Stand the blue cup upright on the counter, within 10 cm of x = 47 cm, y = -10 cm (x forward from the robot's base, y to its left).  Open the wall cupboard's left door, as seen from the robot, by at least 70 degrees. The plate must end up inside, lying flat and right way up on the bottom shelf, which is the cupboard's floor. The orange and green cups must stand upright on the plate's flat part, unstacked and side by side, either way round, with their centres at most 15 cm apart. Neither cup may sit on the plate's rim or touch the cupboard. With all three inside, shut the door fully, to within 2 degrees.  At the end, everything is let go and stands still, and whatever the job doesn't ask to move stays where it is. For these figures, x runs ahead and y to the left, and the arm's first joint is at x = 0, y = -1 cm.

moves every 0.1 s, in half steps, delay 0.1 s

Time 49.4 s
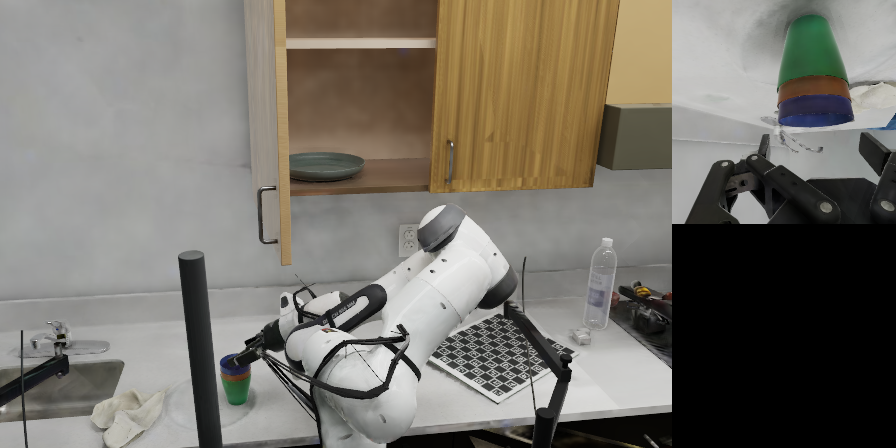C519 R441696581420553528467501406089e566606517

hold
hold
hold
hold
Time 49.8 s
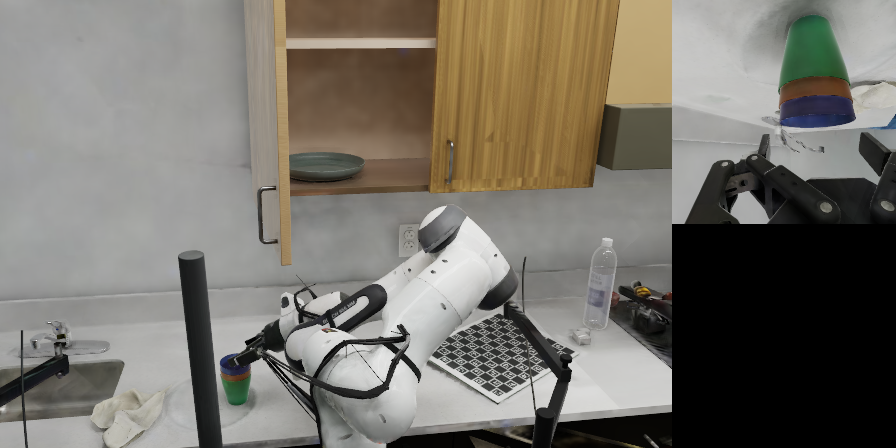C519 R441697581420553529467501406089e566606517

R499496496
R499498496
R499498494
R501500494
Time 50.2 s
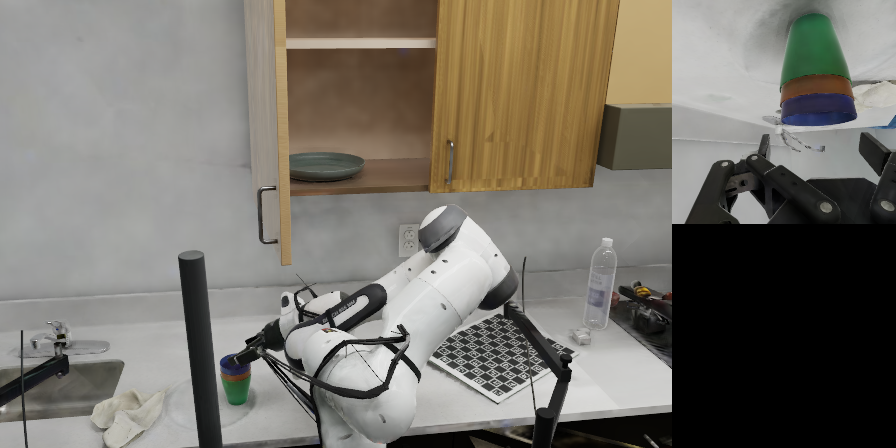C519 R441696581420553529466501406089e566606517

R501502496
R501502496
hold
hold
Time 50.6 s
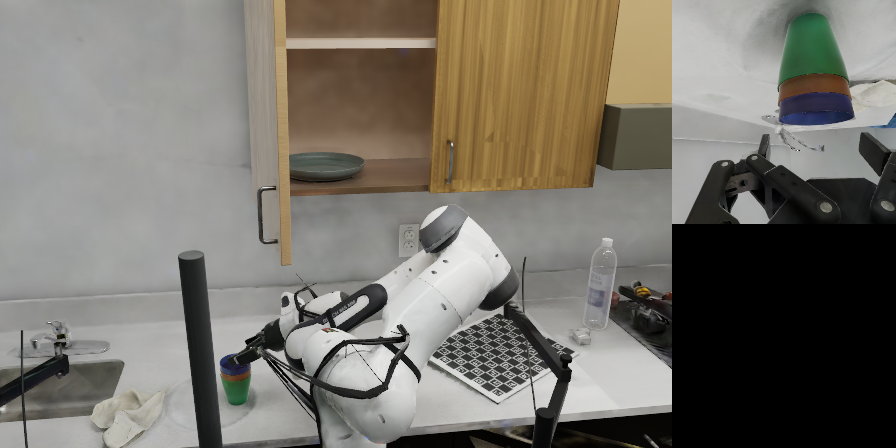C519 R441696581420553529466501406089e566606516

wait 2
R507504497
R511506494
R511522494
R507536495
R498542498
R489540502
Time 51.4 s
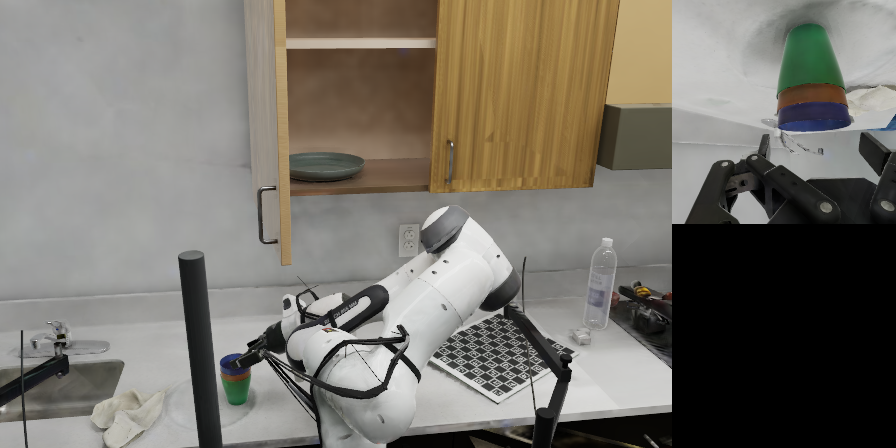C519 R442698580421554528467501406089e566606516

R469526512
R453516523
R460508527
R473506523
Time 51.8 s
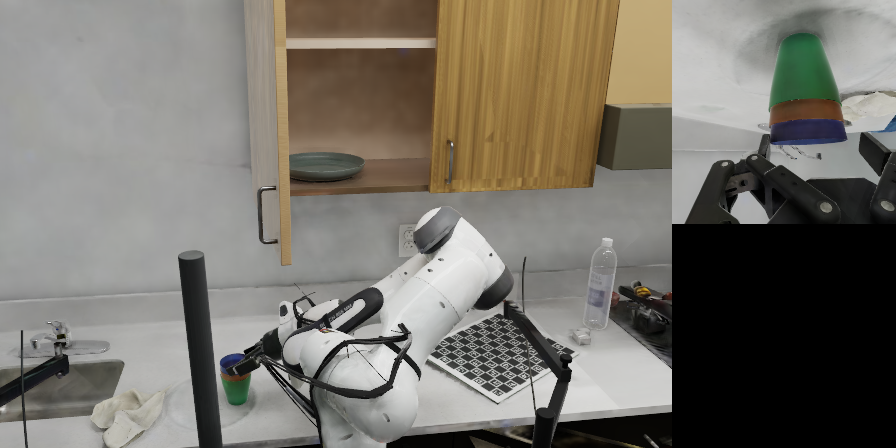C519 R439702579420554527468499405089e564608520

R492506521
R503508517
R507508516
R505506515
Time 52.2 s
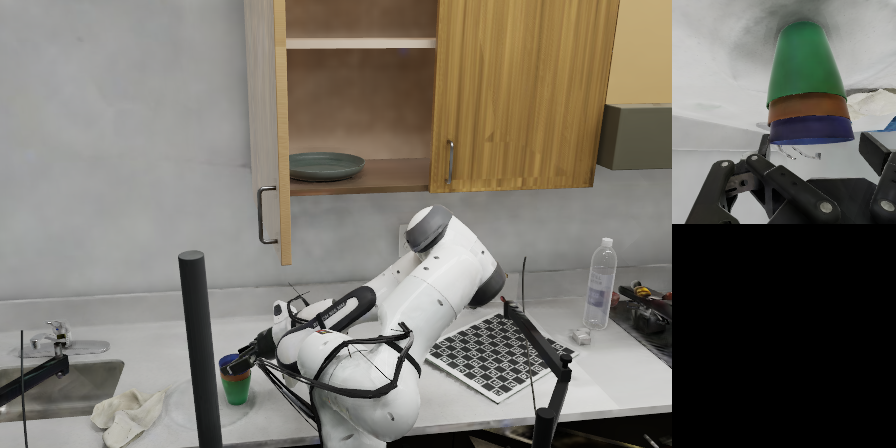C519 R437702580420554527468499405089e561608522

R506504513504502501460
R506502513504502501460
R504504511504502501460
R502502509504500501460
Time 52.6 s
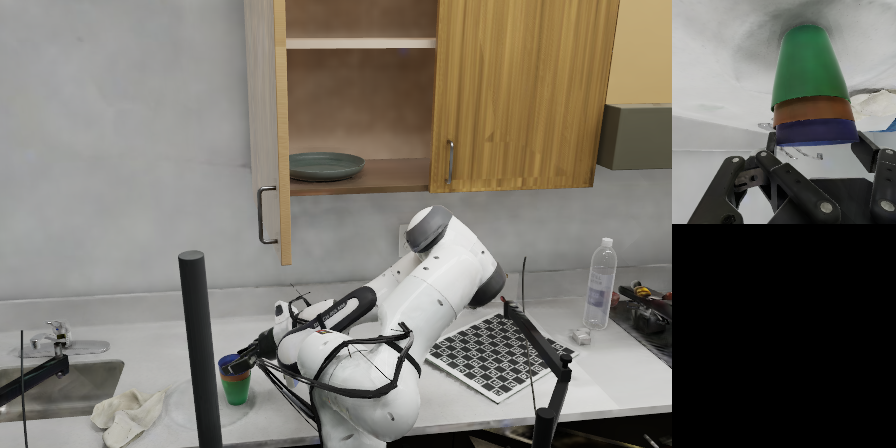C519 R437702580420554527467500406077e561608522

R506482499504500501460
R510460492504500501460
R510434492
R511412488
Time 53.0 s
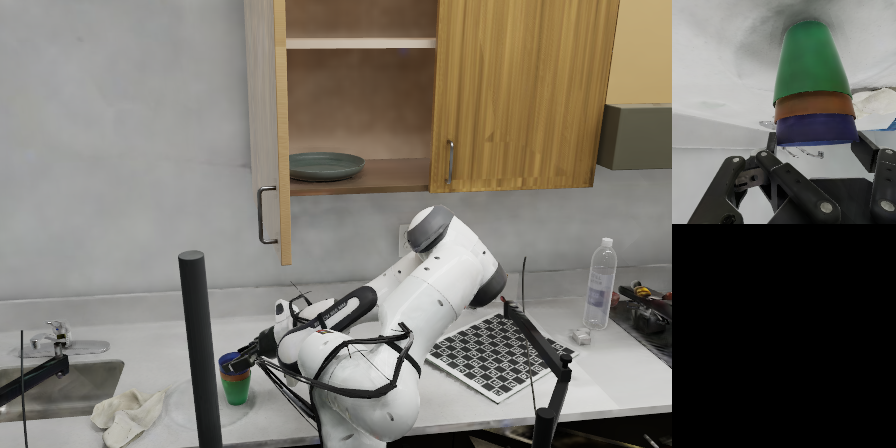C519 R437700581420552528467500406077e562607521

R511402488
R510398490
R509430487497500493490
R507464487495500493490
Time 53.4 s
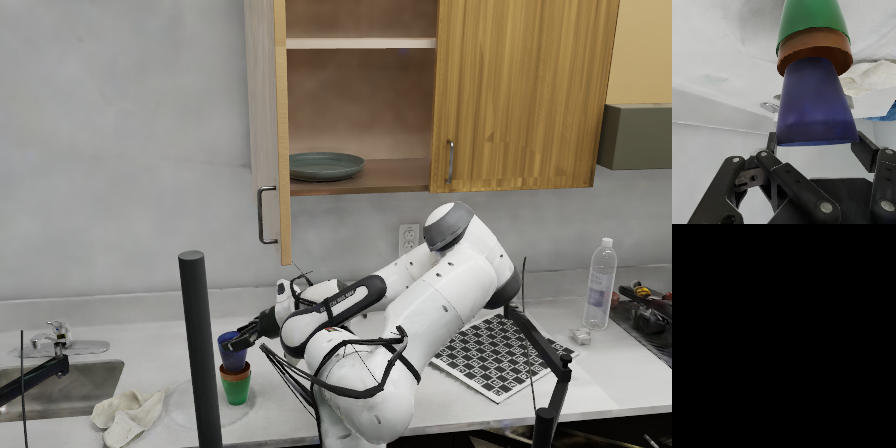C519 R438685581419550529467502406077e567604513

R505492487495500495490
R500504488495500495490
R500504490e491482496
R500502490
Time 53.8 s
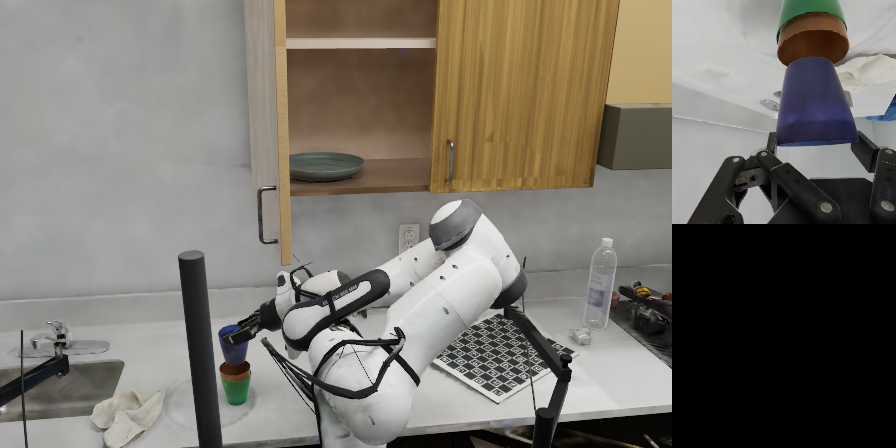C519 R438682581419551529468502405077e569602510

R502502492
R503502496
R504502499
hold
